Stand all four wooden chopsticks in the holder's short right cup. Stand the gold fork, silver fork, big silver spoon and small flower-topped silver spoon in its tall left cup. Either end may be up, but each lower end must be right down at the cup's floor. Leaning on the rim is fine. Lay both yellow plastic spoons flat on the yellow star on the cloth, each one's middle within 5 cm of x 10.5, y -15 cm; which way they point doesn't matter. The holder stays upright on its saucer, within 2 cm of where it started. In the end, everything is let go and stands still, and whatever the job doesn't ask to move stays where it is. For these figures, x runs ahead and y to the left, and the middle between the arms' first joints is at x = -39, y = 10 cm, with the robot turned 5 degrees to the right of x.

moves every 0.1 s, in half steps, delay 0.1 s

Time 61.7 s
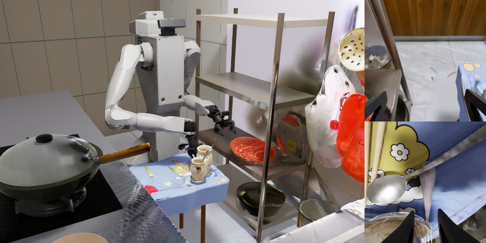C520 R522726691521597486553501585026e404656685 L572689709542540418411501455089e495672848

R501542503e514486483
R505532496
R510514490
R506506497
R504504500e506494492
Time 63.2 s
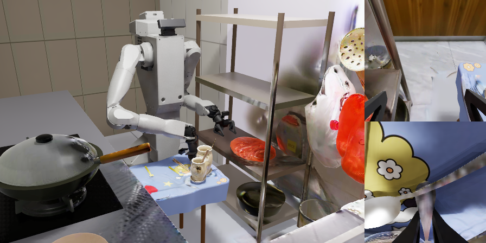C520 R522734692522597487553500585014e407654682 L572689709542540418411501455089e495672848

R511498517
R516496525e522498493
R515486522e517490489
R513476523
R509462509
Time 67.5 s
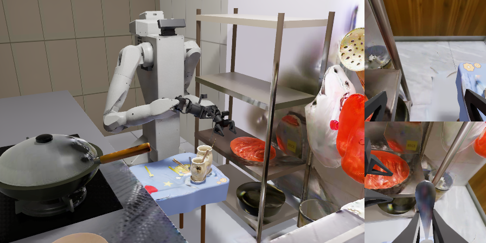C520 R545651683591540514525475407014e401671708 L572689709542540418411501455089e495672848

R482510457528550495500
R480518462526548494500
R480520466525546491500
R484544480520534493500
R488568493514524494500
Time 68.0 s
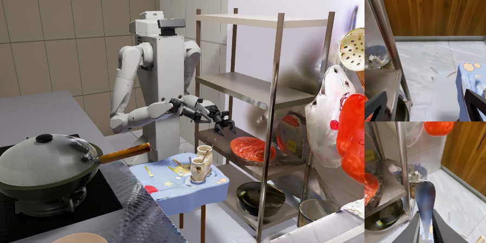C520 R539653668591535479480495402014e405680731 L572689709542540418411501455089e495672848

R491594504508512498500
R488614505504504500500
R487616507
R487614507
R491594509
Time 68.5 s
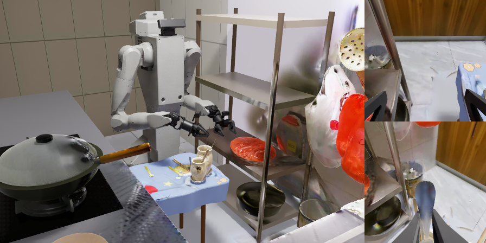C520 R536674667591533474472500404014e402682745 L572689709542540418411501455089e495672848

R494574508
R495554509
R496538507
R499520506
R502510505
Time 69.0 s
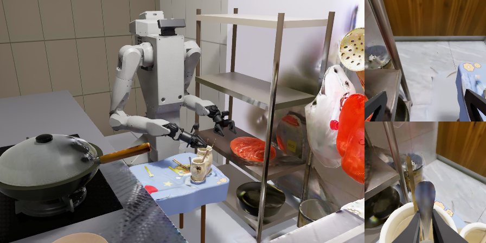C520 R535690668590534474472500404014e400681749 L572689709542540418411501455089e495672848

R502502505
R502502505
R502502505
R502502505
R501502503
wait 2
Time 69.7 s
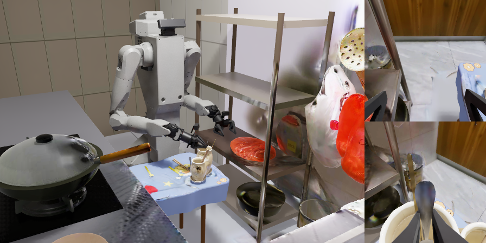C520 R535690668590534474473500404014e400681749 L572689709542540418411501455089e495672848

hold
R500500500500500500517
R500500500500500500517
R500500500500500500512
hold
hold
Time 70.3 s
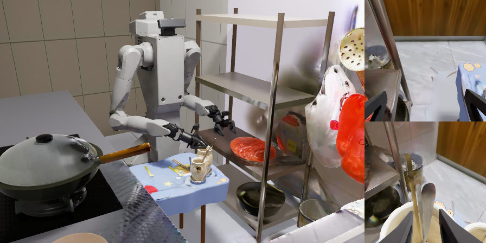C520 R535690668590534474473500404029e399681749 L572689709542540418411501455089e495672848

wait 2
R494496506499500497500
R488492509498498492500
R480496528488486484500
R475500539479474480500
R470512556465466481500
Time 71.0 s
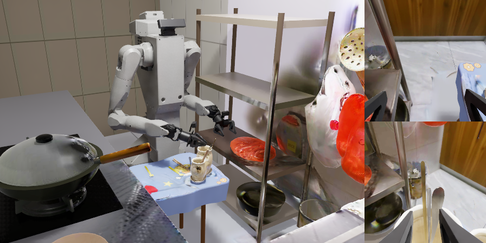C520 R534687673595523479479496402030e395680750 L572689709542540418411501455089e495672848

R473522567455462483500
R481536578449462493495
R484542573445468500495
R493544564444474511495
R498548555442478519500
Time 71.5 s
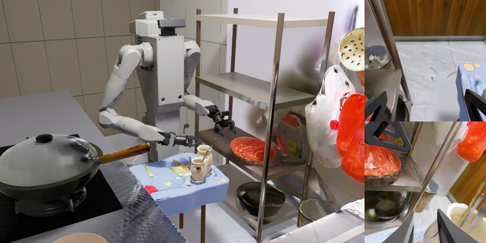C520 R529694692599512504509454412025e382676745 L572689709542540418411501455089e495672848

R500548543443482526500
R500544538445486532500
R496542529450490539500
R492540528452488542500
R485534519456488549500
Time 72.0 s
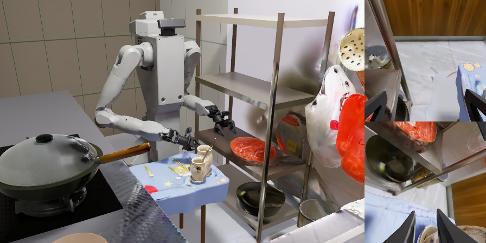C520 R528709704589545505540426446024e378674739 L572689709542540418411501455089e495672848

R482530513457490550500
R478520507462488550500
R475518509466486554500
R472514501468484555500e544506456
R474508497471484555500e555508457
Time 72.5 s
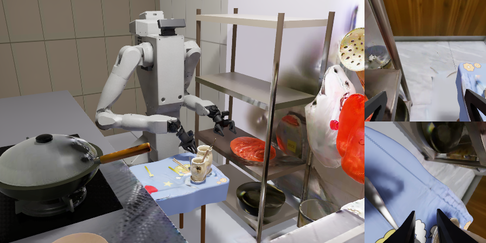C520 R520720710555583493580445477024e382673728 L572689709542540418411501455089e495672848

R480510503478482554500
R483512507481480556500
R488512496484480551500
R495512493488482543500
R501512494495490527500
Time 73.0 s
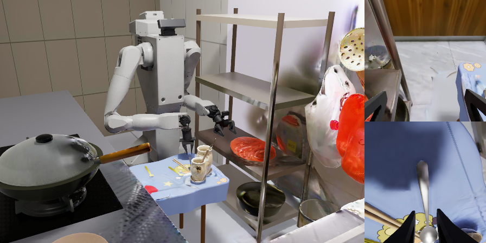C520 R511724713510598483600490500024e396675719 L572689709542540418411501455089e495672848

R506512497498498512500
R503506499
Re505496487
Re502496488
R502498496
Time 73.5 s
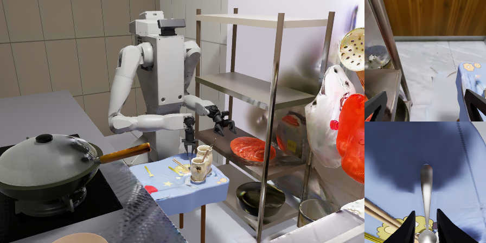C520 R512726713501598482600499503024e403675717 L572689709542540418411501455089e495672848

R501498494
R501500494
hold
hold
hold
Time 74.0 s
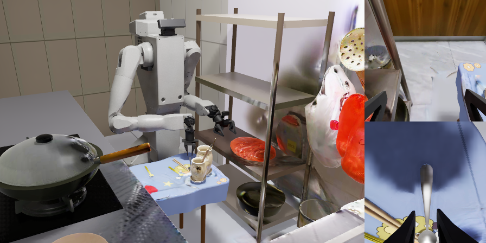C520 R512726713501598482600500503024e403675716 L572689709542540418411501455089e495672848

hold
R500508500
R502516501502498501500
R501530503
R501542503
R500536504e500498491
R499528506e501496489
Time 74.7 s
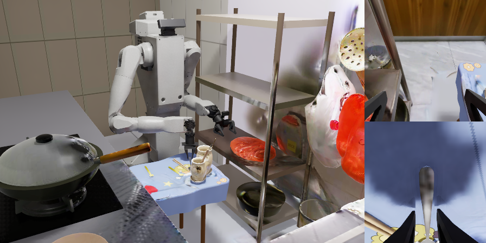C520 R511732711500598482600500502024e403675716 L572689709542540418411501455089e495672848

R501512503
hold
R500502500500498500495
R500504500500498500495
R500504500498500499490
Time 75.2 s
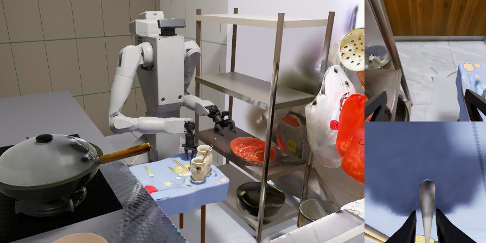C520 R512734712500598483600500503021e404675715 L572689709542540418411501455089e495672848

R503502499499500497490
R504502500499498497492
R502502501500498500494
R502502501500500500495
R502502501501500498495
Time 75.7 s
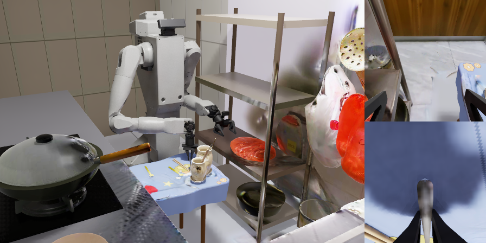C520 R512734712500598482600500504012e403675715 L572689709542540418411501455089e495672848

R502494501501500498505
R502486501
R502468501
R499454502
R501456498
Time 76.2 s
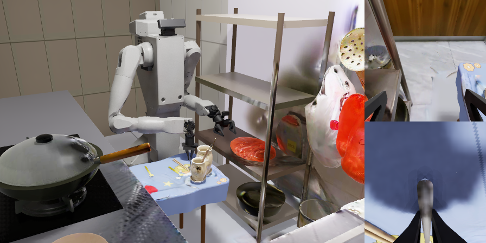C520 R511732713500598482600500504012e403674715 L572689709542540418411501455089e495672848

R502468496e503488472
R498484499e502490476
R497490494
R497494496
R496496503
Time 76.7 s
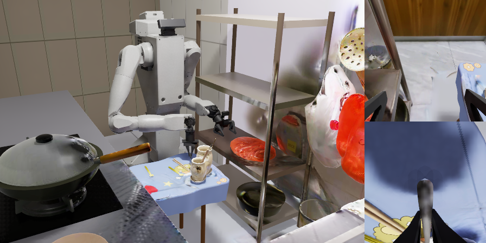C520 R512727712501598482600499504012e404673711 L572689709542540418411501455089e495672848

hold
hold
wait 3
R500488500
R500476500
R507454499508512486500
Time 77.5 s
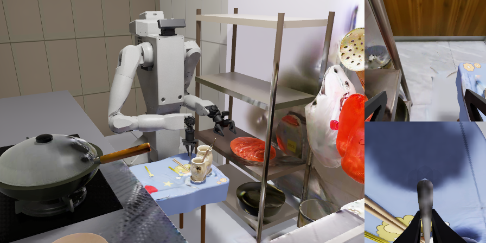C520 R511725712500598482600500504012e403673711 L572689709542540418411501455089e495672848

R512440499516526475500
R514432496522536467500e461492497
R512436507528540465500e456494506
R512438504526540464500
R515442501526538464500
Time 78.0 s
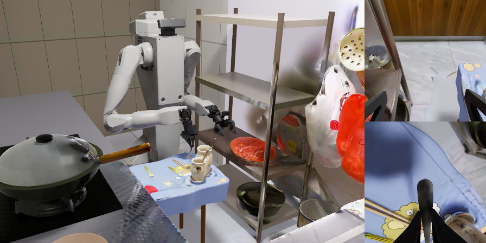C520 R516709711523597496594476474012e396672712 L572689709542540418411501455089e495672848

R512450511527532467500
R512454511527532467500
R513454509527530467500
R513454505525528466500
R518448505526526464500
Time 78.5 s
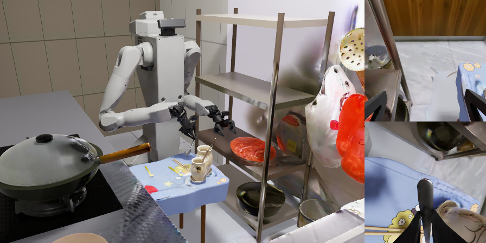C520 R520695710553585504570459442012e388674726 L572689709542540418411501455089e495672848

R522440505530526461500
R527430501531526460500
R528422495531524460500
R530410487532522458500
R528400477534524457500
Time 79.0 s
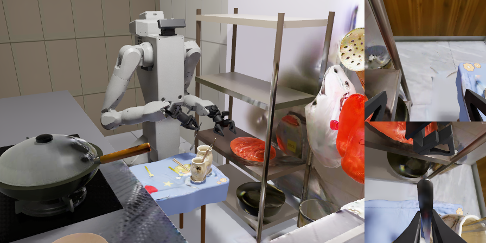C520 R526677707580560507538458418012e388678744 L572689709542540418411501455089e495672848

R524396463535524460500
R522396455535524460500e567516552
R520406438536526467500e578514537
R515418426534526475500
R521442407532532483500
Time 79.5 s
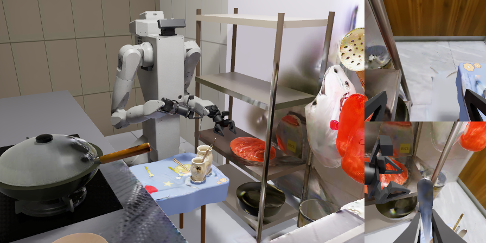C520 R530653694595530500507478403012e402682758 L572689709542540418411501455089e495672848

R527464394531534489500
R533500397525536500500
R537522406519536508500
R528556447511522508500
R520582479507510504500
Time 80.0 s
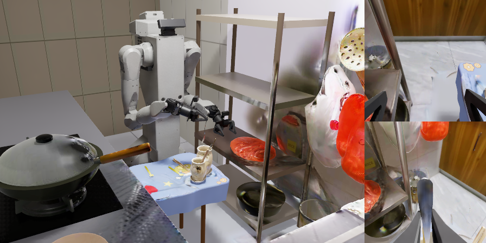C520 R536651670592530477476498403012e423683760 L572689709542540418411501455089e495672848

R503604499504504502500e463500519
R493616505e448500517
R486614509
R486608504
R493584505
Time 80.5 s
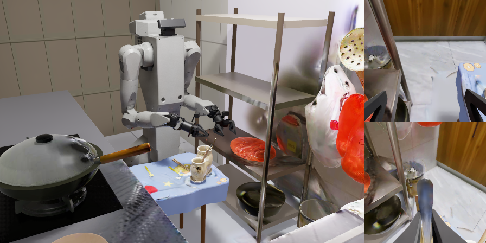C520 R536676669591532474473499404012e418683764 L572689709542540418411501455089e495672848

R494566503e476500498
R496546500e477500492
R495532497
R499514497
hold
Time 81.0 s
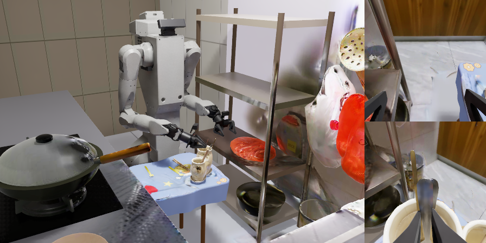C520 R534691669591534475473500404012e413682765 L572689709542540418411501455089e495672848

R503498499
hold
hold
hold
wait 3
R500500500500500500520
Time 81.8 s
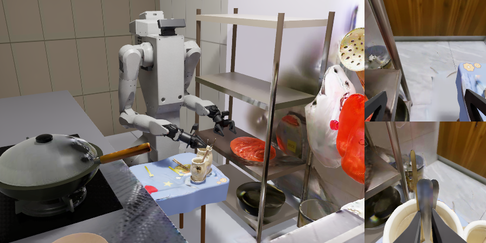C520 R534691669591533475473500404012e413682765 L572689709542540418411501455089e495672848

R500500500500500500520
R500500500500500500513
hold
hold
hold
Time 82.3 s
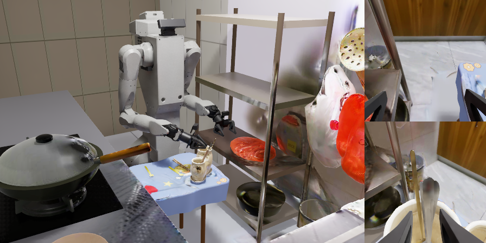C520 R534691669591533475473500404030e413682765 L572689709542540418411501455089e495672848

R491496504499500497500
R485492508498498492500
R465496522486486483500
R449506532476476481500
R429526539462470482500
R423538547450468482500
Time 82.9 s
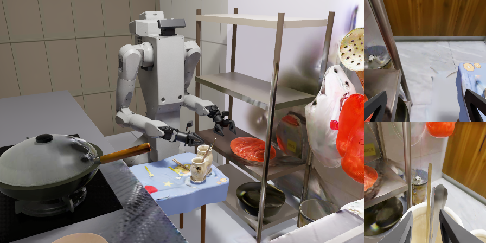C520 R529686675597515483484489402030e405681766 L572689709542540418411501455089e495672848

R427546556442470489500
R430550558437474498500
R441550555436480509500
R453548554435484515500
R462546550436488522500
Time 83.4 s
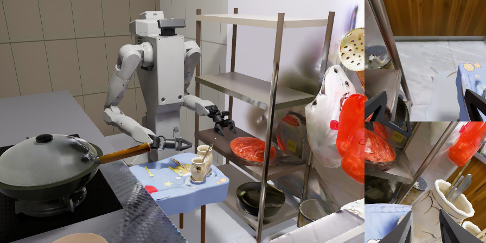C520 R513697687600508500505439421030e385677765 L572689709542540418411501455089e495672848

R468540547438492526500
R471538541440492531500e449476518
R473538542442492537500e446476512
R469538533442492544500
R471534525446494546500
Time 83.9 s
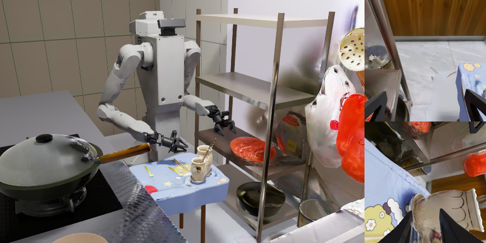C520 R506707697593535496532411467030e375672770 L572689709542540418411501455089e495672848

R472532523451492549500
R473528522454490552500
R470526513457486554500
R471522507461482556500
R472518497464478555500e498506440
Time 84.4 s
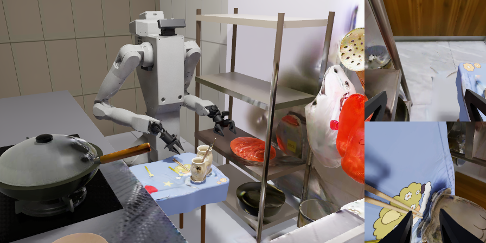C520 R499717704568571482573432507030e368669767 L572689709542540418411501455089e495672848

R476516494467476557500e511512438
R475518491471472557500
R479518489474470557500
R488518489481472549500
R492518489484476542500
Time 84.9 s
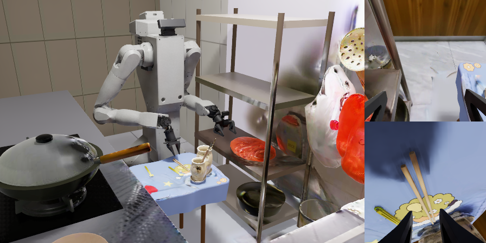C520 R491723705530592474590482540030e372672755 L572689709542540418411501455089e495672848

R498516492493486526500e524510451
R501514494499494515500e513504450
R498506487499498506500
R494500481
R495500493
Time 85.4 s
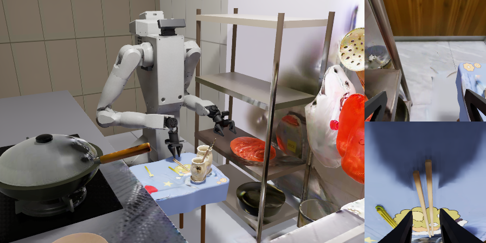C520 R491726705516595473587499549030e378675747 L572689709542540418411501455089e495672848

R496502498
R496502498
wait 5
R501506503
R504512505
R504528505e500498475
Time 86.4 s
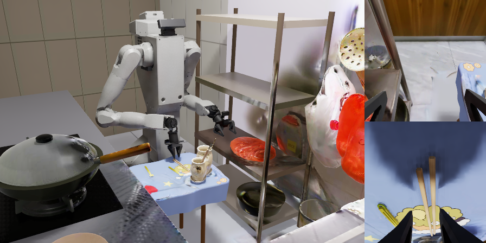C520 R491726704516595472588500548030e377675746 L572689709542540418411501455089e495672848

R503542506502498501500e498496470
R498534495
R496522482
R498514492
R498510499
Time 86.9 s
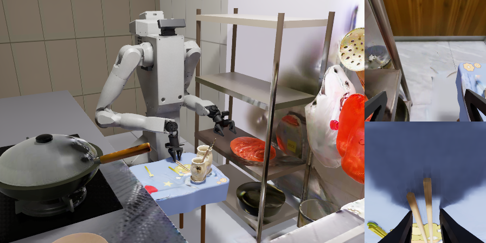C520 R492733705516595473587500549031e377674743 L572689709542540418411501455089e495672848

R500502500499500502495
R501500498499500502495
R501500498500500500490
R498502499500500500490
R498502499500500500490
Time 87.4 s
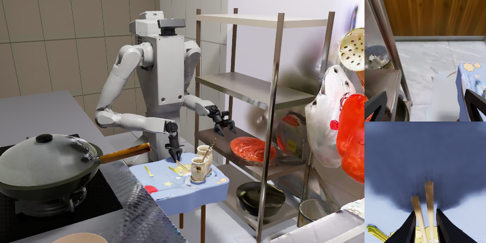C520 R492734705516595473587499549020e377674743 L572689709542540418411501455089e495672848

R498500499499500502491
R498500499499500502492
R500500500500500500494
R500500500500500500495
R500500500500500500495
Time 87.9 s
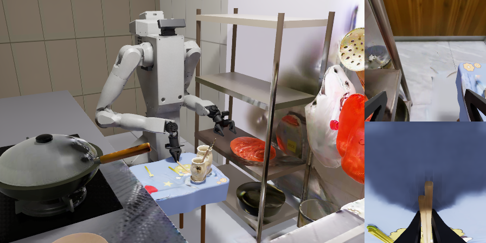C520 R492734705516595472587500549012e377674743 L572689709542540418411501455089e495672848

R500492500500500500505
R500486500
R502468501e494496481
R504454502e494494477
R506454494
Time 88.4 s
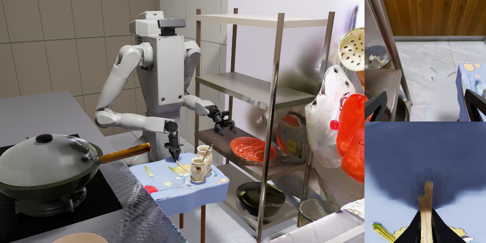C520 R490732706514595473587501549011e377674742 L572689709542540418411501455089e495672848

R506468494
R504484500
R504492502
R502496501
R502496501
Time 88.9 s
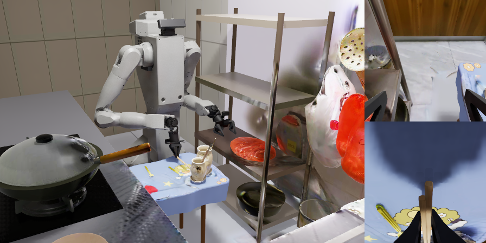C520 R491726705515595472587501549011e377674740 L572689709542540418411501455089e495672848

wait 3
R501486498
R501472498
R506448497511512492500
R510432494521524486500e512504499
R516420488527534483500e521510502
R522420489533536481500
